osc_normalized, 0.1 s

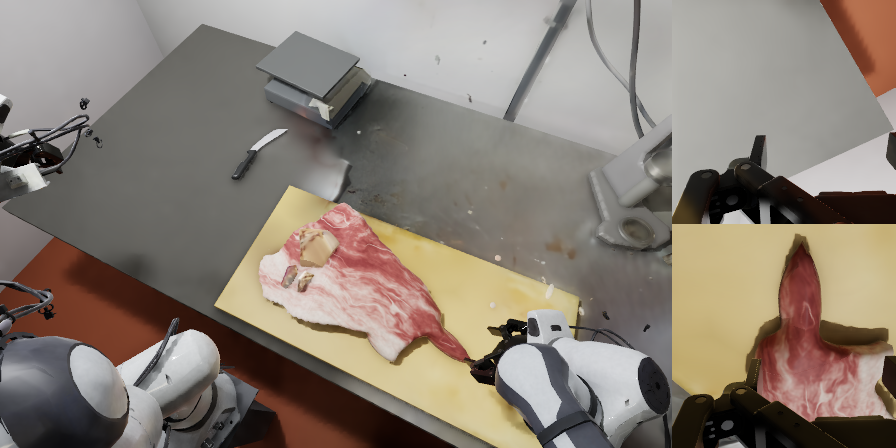R 366 -258 168, 13 40 -91, -95 31 0, 88. L 220 689 399, 17 29 -94, -82 57 3, 88. Camera 101 -40 988, 43 21 -88, 44 -90 0

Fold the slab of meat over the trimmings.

[0.002, -0.017, -0.006, 0.005, 0.001, -0.003, -1.00, 0.000, 0.000, 0.000, 0.000, 0.000, 0.000, -1.00]
